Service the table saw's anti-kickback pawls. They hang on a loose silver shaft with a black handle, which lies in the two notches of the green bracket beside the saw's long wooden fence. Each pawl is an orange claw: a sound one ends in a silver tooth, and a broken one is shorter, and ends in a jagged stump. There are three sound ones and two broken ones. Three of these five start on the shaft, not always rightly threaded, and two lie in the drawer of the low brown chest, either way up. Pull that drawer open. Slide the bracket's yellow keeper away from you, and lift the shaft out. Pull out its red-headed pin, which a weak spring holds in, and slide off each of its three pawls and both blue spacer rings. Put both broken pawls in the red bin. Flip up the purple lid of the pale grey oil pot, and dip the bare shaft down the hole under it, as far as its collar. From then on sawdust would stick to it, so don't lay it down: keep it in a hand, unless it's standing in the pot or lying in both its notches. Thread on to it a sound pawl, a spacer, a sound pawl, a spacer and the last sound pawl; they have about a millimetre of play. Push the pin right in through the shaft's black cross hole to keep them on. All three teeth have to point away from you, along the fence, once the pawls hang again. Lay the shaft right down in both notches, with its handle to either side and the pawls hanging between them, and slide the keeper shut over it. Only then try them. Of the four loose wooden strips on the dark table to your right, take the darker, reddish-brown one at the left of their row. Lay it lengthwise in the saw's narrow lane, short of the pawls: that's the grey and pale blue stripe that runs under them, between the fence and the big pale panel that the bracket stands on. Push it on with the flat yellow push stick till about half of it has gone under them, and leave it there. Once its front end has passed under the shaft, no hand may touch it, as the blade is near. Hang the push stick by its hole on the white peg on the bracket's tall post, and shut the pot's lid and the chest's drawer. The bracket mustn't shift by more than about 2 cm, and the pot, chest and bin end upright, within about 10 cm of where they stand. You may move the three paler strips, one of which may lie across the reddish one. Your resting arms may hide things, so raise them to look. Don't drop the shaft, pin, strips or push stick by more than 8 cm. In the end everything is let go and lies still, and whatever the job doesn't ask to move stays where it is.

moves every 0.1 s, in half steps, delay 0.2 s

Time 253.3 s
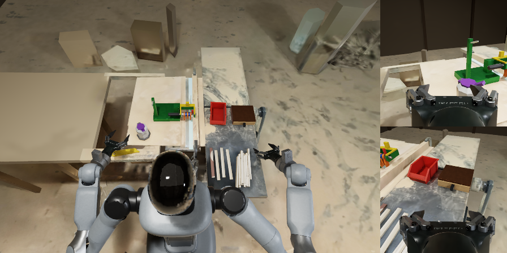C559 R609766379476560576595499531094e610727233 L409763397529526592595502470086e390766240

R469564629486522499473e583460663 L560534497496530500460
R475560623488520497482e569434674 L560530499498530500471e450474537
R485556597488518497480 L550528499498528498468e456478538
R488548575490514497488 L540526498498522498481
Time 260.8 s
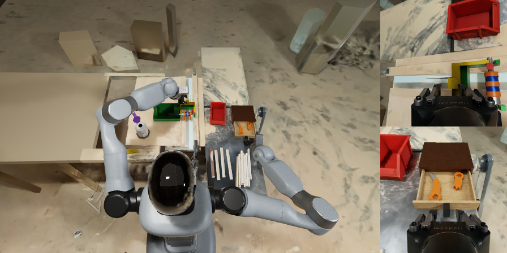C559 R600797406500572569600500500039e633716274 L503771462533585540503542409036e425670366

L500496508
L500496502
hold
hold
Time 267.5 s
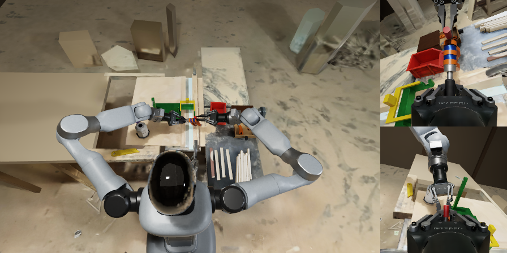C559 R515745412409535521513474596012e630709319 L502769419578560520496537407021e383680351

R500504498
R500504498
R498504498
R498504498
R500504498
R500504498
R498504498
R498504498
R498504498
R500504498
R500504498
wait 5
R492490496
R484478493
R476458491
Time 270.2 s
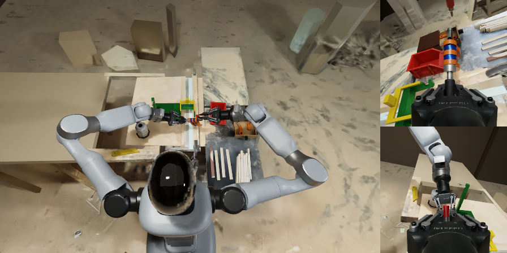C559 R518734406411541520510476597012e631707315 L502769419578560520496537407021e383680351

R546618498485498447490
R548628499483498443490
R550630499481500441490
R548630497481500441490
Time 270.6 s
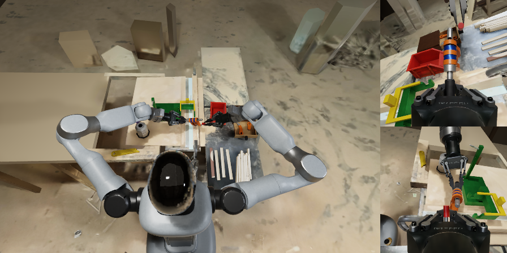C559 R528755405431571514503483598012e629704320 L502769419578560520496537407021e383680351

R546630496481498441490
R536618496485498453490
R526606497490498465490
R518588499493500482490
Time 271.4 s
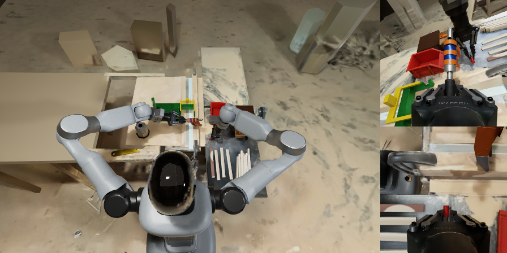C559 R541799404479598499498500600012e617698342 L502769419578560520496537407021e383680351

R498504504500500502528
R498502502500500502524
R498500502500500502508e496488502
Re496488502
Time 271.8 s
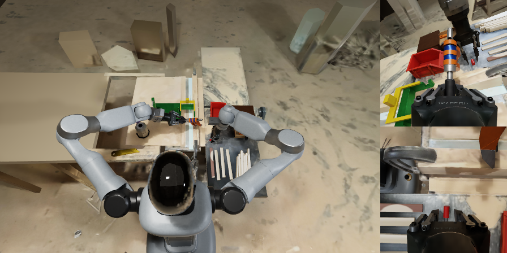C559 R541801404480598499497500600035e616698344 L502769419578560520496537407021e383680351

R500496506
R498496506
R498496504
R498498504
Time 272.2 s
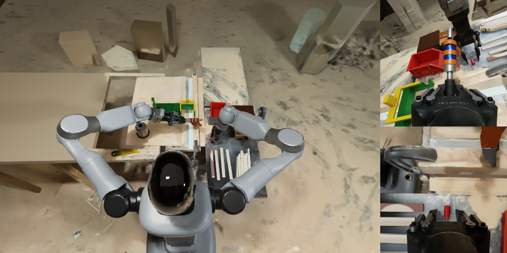C559 R541802404479598499497501600039e616696344 L502769419578560520496537407021e383680351

R498498504
R498498504
R498498504
R498498504
R498498502
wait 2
R500482502
R500466502
R500432502501504512500
R496406502503506522500
R491402512508510540500e546498424
R479412511509512555500e551520417
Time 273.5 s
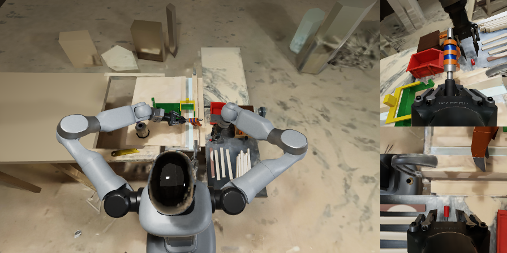C559 R541792404474597499499501600039e618695339 L502769419578560520496537407021e383680351

R487416511509516563500
R483410511508516567500
R485408515510518569500
R483410513510518571500
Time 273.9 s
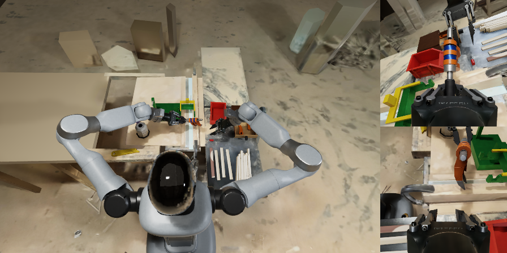C559 R536773406438578507507496600039e627699324 L502769419578560520496537407021e383680351

R487422511507516562500
R489432509505514556500
R490442507506512546500
R494458504504510536500
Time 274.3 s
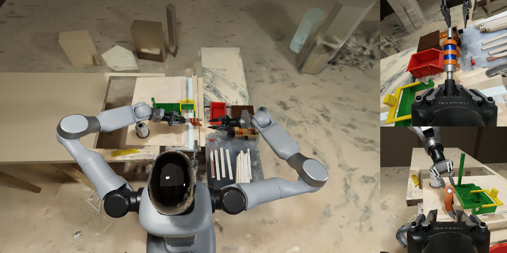C559 R532754408410539520521497598039e632707311 L502769419578560520496537407021e383680351

R492472500503506524500
R496486500499502514500
R498494498
hold
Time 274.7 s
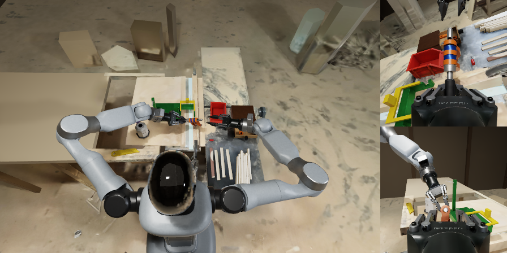C559 R531745409405516527527500596039e633709308 L502769419578560520496537407021e383680351

hold
hold
R488506501
R478512505
R459524510
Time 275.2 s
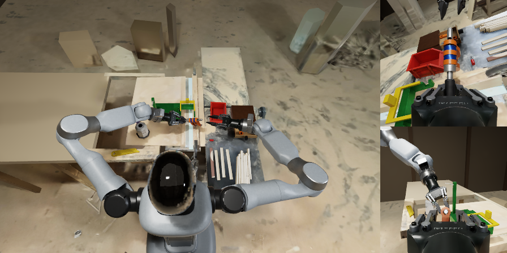C559 R531745409405515527527500596039e633710308 L502769419578560520496537407021e383680351

R447532511
R446534507
R452530507
R466522504
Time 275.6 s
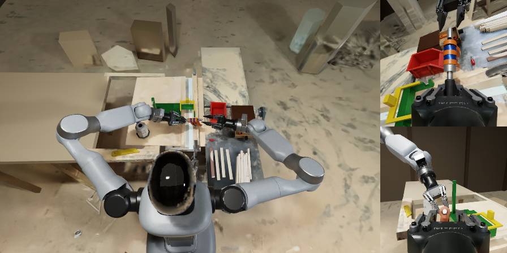C559 R523749412405514527528500596039e631709315 L502769419578560520496537407021e383680351

R478514501
R490508501500500500472
R494504500500500500472
R498502498500500500480
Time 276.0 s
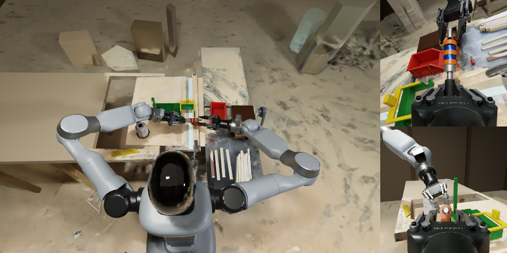C559 R517753413405514527527501596036e630710320 L502769419578560520496537407021e383680351

R498502498500500500485
R498502498500500500485
R498502498500500500485
R512494495
R527486491
R551472487
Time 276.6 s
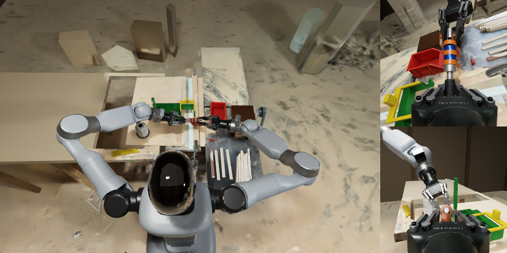C559 R517753413405514527527501596028e630710319 L502769419578560520496537407021e383680351

R565464483
R563474487500498494490 L498498504
R554488495501498488490
R542516508500496472490
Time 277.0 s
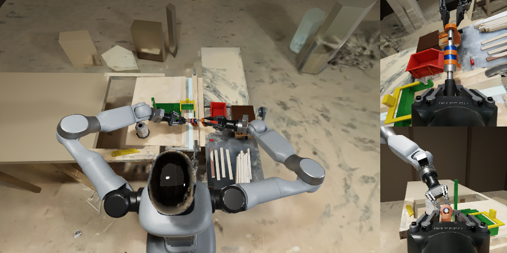C559 R527749410405515526526501597028e632709313 L502769419578560520496537407021e383680351

R535544514496492460490
R529566522495486448490
R533584528493484438490
R533590528494482432490
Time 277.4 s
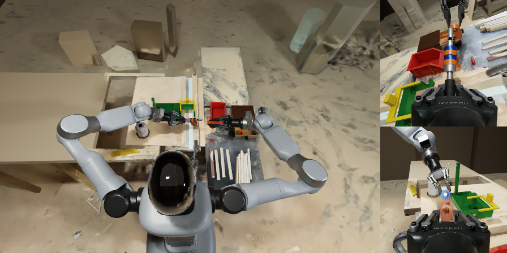C559 R535756410410538520521498598028e631707313 L502769420578560520496537407021e383680351

R535594526494482432490
R529586526493484438490
R529580522493486442490
R523578517494488454490
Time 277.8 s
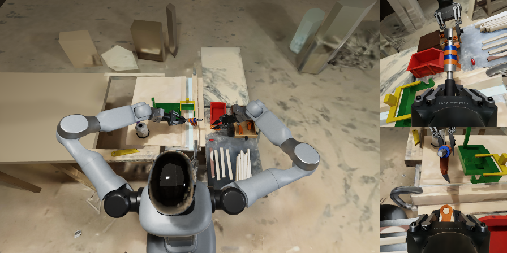C559 R541774414432573508508496600028e626701327 L502769420578560520496537407021e383680351

R517580515494490464490
R514576509495496478490
R506566504499498488490
R506546500
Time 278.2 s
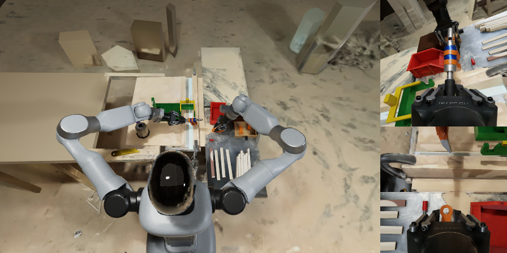C559 R546792418462593499498500600028e616695343 L502769420578560520496537407021e383680351

R502530500
R502514500500500500514
R502508500500500500512
R502502500500500500510
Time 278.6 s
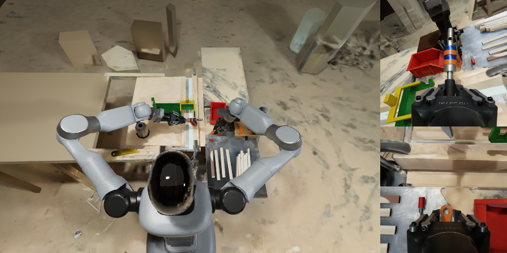C559 R546800418466594499497500600028e614697346 L502769420578560520496537407021e383680351

hold
hold
hold
hold
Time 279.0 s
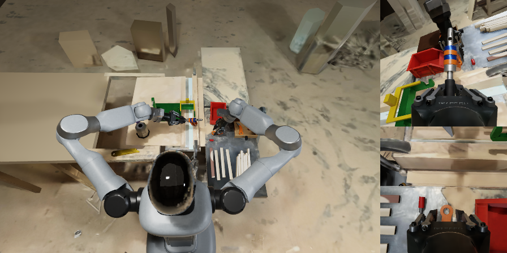C559 R546801418466594499497500600039e614697346 L502769420578560520496537407021e383680351

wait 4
R504484500
R506468500
R502432500501504510500
R494408496503506522500
R480400491506510540500
R469406484507512552500
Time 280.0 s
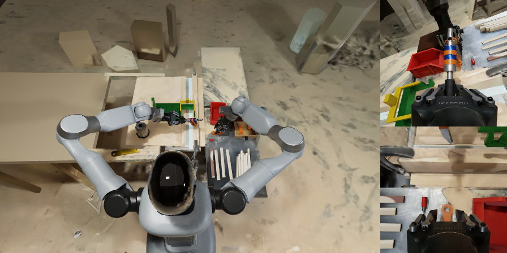C559 R547792418461592499499500600039e616696342 L502769420578560520496537407021e383680351

R465406480509516561500
R459400480510518567500
R459400476508518569500
R461406474508516567500
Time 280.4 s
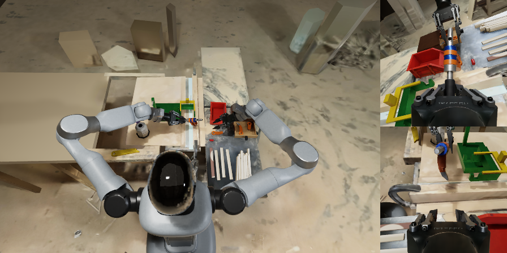C559 R541772415429570510510496599039e626701326 L502769420578560520496537407021e383680351

R465420476507514556500
R469434478505512548500
R463452486504508536500
R460474492502506528500
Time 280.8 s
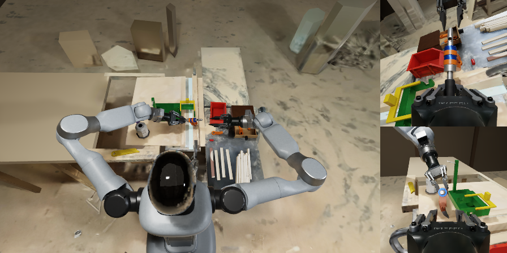C559 R534753411408531523523497597039e632708313 L502769420578560520496537407021e383680351

R444498501501502516500
R434522506498500508500
R429528508
R437532509
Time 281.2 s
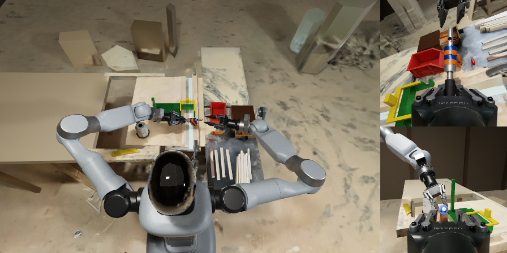C559 R526749412405515528528499596039e632710313 L502769420578560520496537407021e383680351

R456524506
R470516500
R486508501500500500473
R492504498500500500473
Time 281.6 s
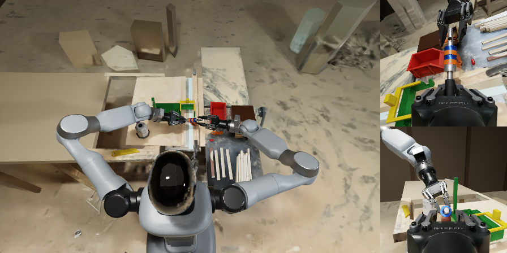C559 R516754414405514527528500596039e629710321 L502769420578560520496537407021e383680351

R496502498500500500480
R498502500500500500493
R496502498
R496500498
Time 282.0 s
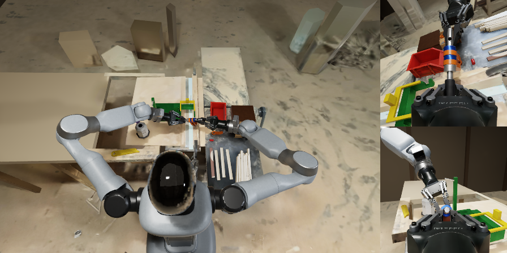C559 R515754414405514528528500596014e629710322 L502769420578560520496537407021e383680351

R498500498
R498502498
R496502498
R496500498
R498500498
R498502498
R496502498
hold
R498500498
R498500498
R496502498
R496502498
R496500498
R496500498
R496502498
R498502498
R496500498
R496502498
R496502498
R496502498
R496502498
R496502498500498500524
R496500498500498500524
R498500496498500500519
R496500494498498500506
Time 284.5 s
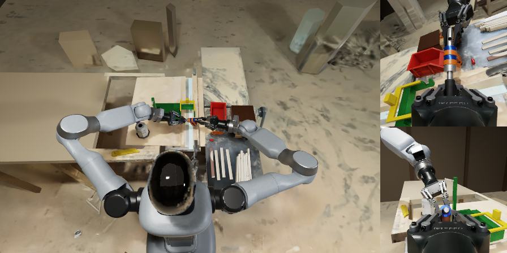C559 R515755415405514528528500596025e629710322 L502769420578560520496537407020e383680351

hold
hold
hold
hold
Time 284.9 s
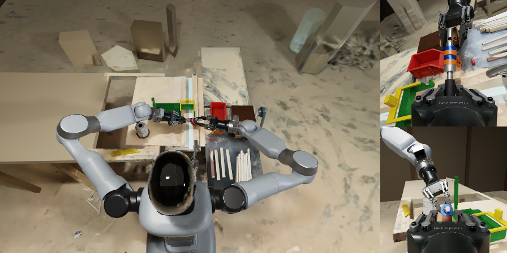C559 R514755414405514527527500596037e629710322 L502768420578559520496537407020e383680351

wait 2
R496502502
R492504502
R494504502500502500475
R496504500500502500475
R498502498500500500481
R498502498500498500486
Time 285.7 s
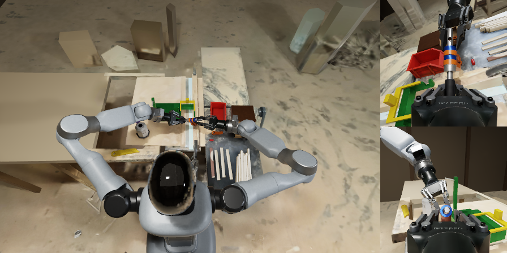C559 R513755415405514528528500596029e629710323 L502769420578560520496537407020e383680351

R500502498500500500486
R500502498500500500486
hold
hold
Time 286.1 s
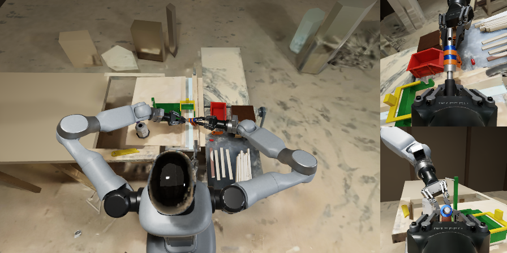C559 R513755414405514527528500596026e629710323 L502769420578560520496537407020e383680351

R514494495
R529486490
R551472485
R565462481
R569466482500500496490
R565476483500498492490
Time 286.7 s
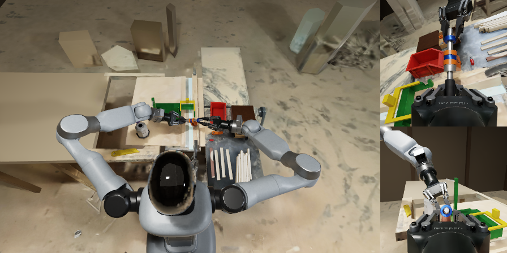C559 R520752412405514527527501596026e631710317 L502769419578560520495537407020e383680351

R557508487499496478490
R550534493498494466490
R551562489497488450490
R559582487495484438490
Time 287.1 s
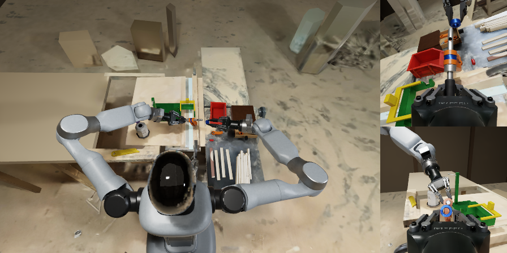C559 R532752408406526523524500597026e633709309 L502769420578560520496537407021e383680351

R561588487494482434490
R561590485492482431490
R557588485492484433490
R551584485493484438490
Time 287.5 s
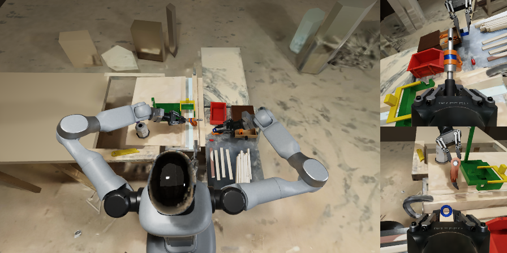C559 R545770404426566511511496599026e631706313 L502769420578560520496537407021e383680351

R539584484495484450490
R529584486494488462490
R519576489495494476490
R506568492497496488490
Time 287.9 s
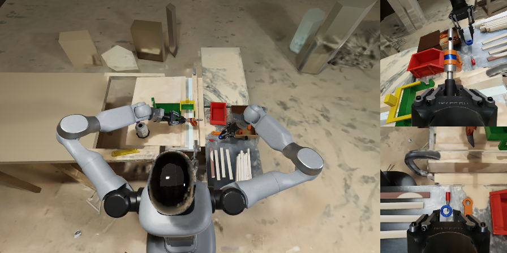C559 R554786402455589502501498600026e628701322 L502769420578560520496537407021e383680351

R502548496
R502532498
R502514502502500500514
R502506500500500500514
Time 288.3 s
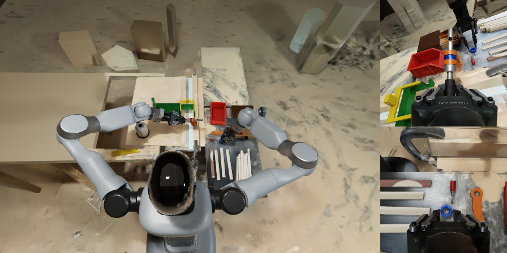C559 R557800400466594498497501600026e626701328 L502769420578560520496537407021e383680351

R500502500500500500512
hold
hold
hold
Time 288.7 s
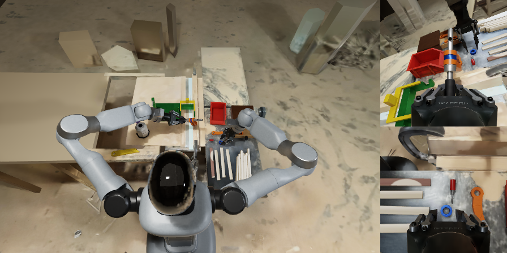C559 R557801400466594499498501600039e626701328 L502769420578560520496537407020e383680351

hold
R502484500
R506466500
R498430506503504512500
R487404511505506524500
R469398518508510542500
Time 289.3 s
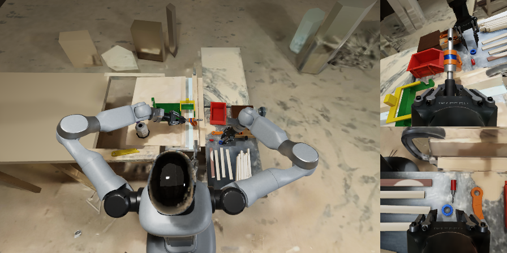C559 R557798400466594498497501600039e626700327 L502769420578560520496537407020e383680351

R453402523509516557500
R447406523509520565500
R443402523510520569500
R445404523510518567500
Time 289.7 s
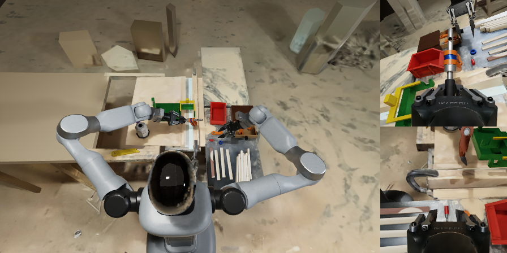C559 R550779402440580504504498600039e630703318 L502769420578560520496537407020e383680351

R447410519509518565500
R449424515507514556500
R455440510506512546500
R449464511504508534500
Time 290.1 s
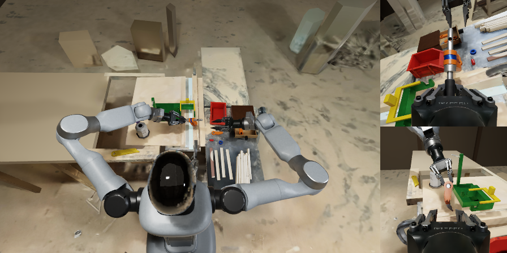C559 R536756408409536521521497598039e632708310 L502769420578560520496537407020e383680351

R441484511503506526500
R433510512499502514500
R431530512
R433534512
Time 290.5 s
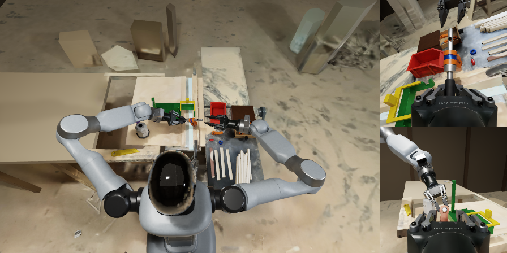C559 R526749411405514528528499596039e632710313 L502769420578560520496537407020e383680351

R437534511
R456524506
R472516502
R488508503500500500472
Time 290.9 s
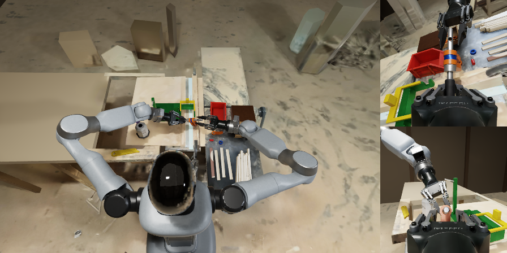C559 R514755414405513528528500596039e629711322 L502769420578560520496537407020e383680351

R496504502500500500472
R502502502502500500480e498488506
R500500500502500500485e498488506
R500500500500500498485
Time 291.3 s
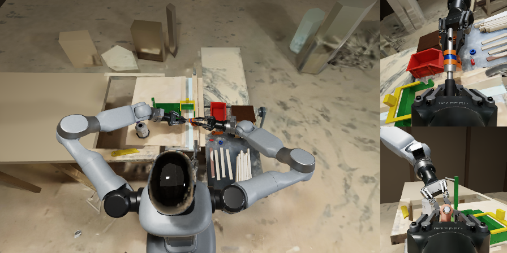C559 R511756415405513527528501596028e628711325 L502769419578560520496537407020e383680351

R500500500500500498485
hold
hold
hold
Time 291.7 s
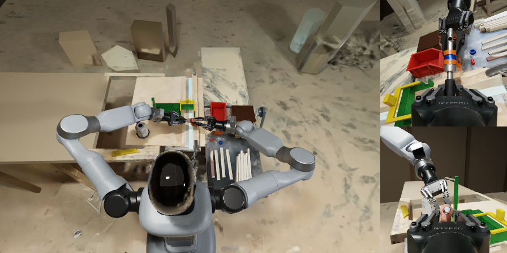C559 R511757415405513527528500596028e627709326 L502769419578560520496537407020e383680351

R514492495
R531484490
R555470485
R569462482
R571462484
R567464488498500498490
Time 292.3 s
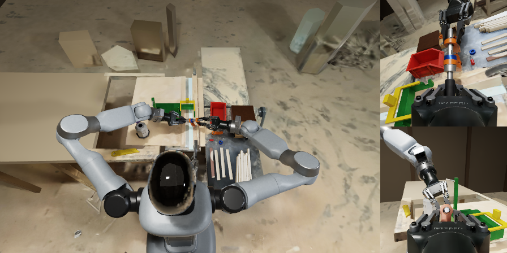C559 R519753412405513527527500596028e630709319 L502769419578560520496537407021e383680351

R555486511495502486490
R548502537495502476490
R542528568490502457490
R545548595485502443490
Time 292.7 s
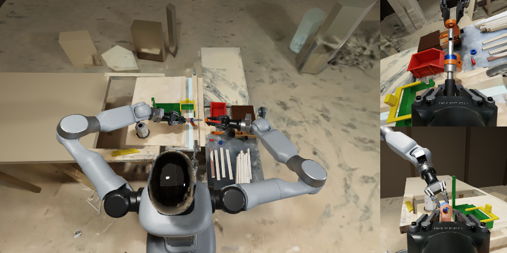C559 R531750412406521526527502596028e632708313 L502769420578559520496537407021e383680351

R544550611483502435490
R550556619482504431490
R550558619480502429490
R550560617480502429490
